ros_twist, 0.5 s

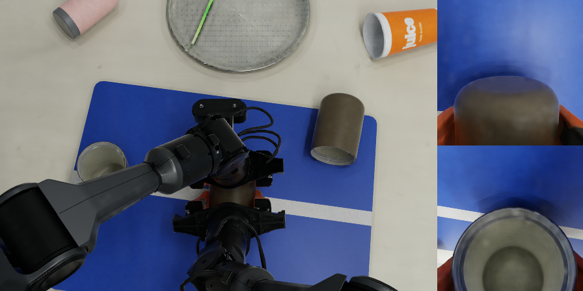R 276 -32 47, 70 -2 -72, -10 99 -13, 75. L 320 -28 47, 18 -9 -98, 9 -99 11, 75. Camera -12 -42 993, 37 4 -93, 11 -99 0

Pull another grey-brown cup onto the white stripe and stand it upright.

right_twist: {linear: {x: 0.000, y: 0.002, z: -0.001}, angular: {x: -0.01, y: 0.00, z: 0.01}}
right_gripper: {position: 0.060}
left_twist: {linear: {x: -0.001, y: -0.002, z: -0.001}, angular: {x: 0.01, y: 0.01, z: -0.01}}
left_gripper: {position: 0.099}
